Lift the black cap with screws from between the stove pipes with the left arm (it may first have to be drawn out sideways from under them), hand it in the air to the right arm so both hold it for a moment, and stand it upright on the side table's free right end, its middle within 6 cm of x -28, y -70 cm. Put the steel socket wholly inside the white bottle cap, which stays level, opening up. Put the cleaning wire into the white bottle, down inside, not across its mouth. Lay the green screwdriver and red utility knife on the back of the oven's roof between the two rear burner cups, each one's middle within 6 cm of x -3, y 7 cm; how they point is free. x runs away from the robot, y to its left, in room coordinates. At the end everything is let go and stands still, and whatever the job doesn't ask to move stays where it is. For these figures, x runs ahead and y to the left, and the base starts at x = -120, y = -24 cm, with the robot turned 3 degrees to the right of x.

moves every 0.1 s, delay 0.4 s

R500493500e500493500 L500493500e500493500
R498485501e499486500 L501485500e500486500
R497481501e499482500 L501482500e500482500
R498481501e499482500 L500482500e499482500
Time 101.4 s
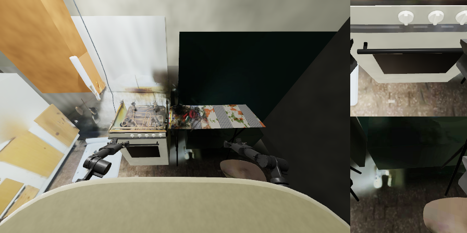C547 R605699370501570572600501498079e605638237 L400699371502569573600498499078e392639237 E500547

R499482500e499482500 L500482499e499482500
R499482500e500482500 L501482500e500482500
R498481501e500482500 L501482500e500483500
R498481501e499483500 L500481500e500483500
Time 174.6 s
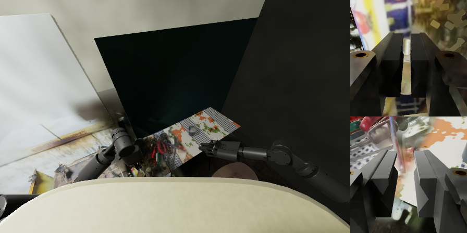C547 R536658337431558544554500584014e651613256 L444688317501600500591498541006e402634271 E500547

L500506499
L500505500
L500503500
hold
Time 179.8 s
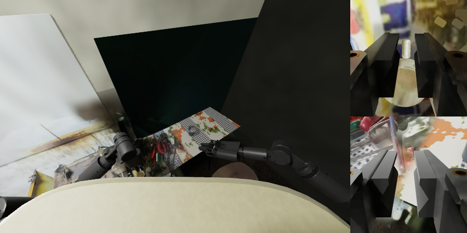C547 R536658337431558544554500584014e651613256 L445693316501600501591499541013e401635269 E500547

hold
hold
hold
hold
hold
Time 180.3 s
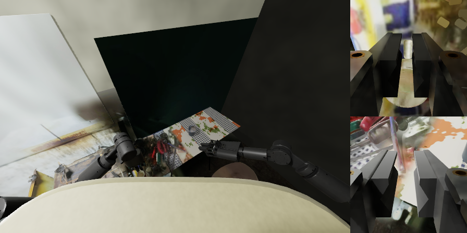C547 R535658337431558544553500585014e651613256 L444693316501600501591499542008e401635269 E500547

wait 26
L500499500
hold
hold
hold
hold
hold
hold
hold
hold
hold
hold
hold
hold
hold
hold
hold
L500499500500500500506
L500499500500500500506
L500500501500500500505
hold
hold
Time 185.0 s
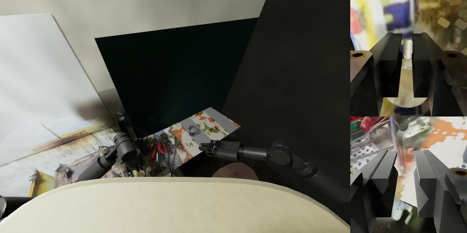C547 R536658337431558544554500584014e651613256 L444693316501600501591499541009e401635269 E500547

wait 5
L500500500500500500495
L500500500500500500495
L500499500
hold
hold
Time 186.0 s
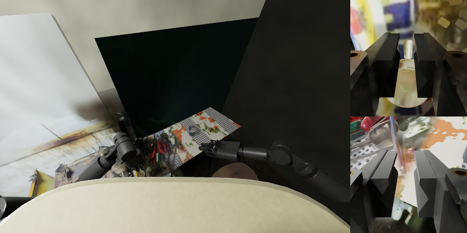C547 R536658337431558544554500584014e651613256 L444693316501600501591499541009e401635269 E500547

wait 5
L500501500
hold
L500501500
hold
hold
hold
L500500500
L500498500
L500497500
L500496500
L500495500
L500494501
L500497501
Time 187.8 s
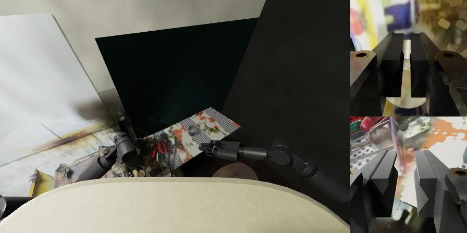C547 R536658337431558544554500584014e651613256 L444693317501600501591499541006e401635269 E500547

hold
hold
hold
L500502499500500500495
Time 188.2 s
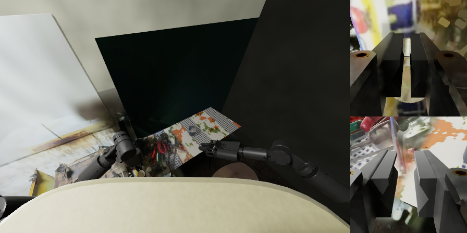C547 R536658337431558544554500584014e651613256 L444691317501600501591499541006e401634269 E500547

L500504499500500500495
L500505499
L500505500
L500503500
hold
L498500502
